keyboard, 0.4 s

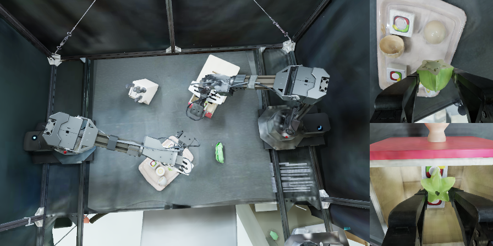R 94 977 359, 3 100 6, -89 0 46, 26. L -48 942 61, 0 100 0, 86 0 -51, 41. Camera 1030, 0 97 24, 100 0 0

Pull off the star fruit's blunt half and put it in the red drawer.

R> d1 f1 w1 z22 L> x22
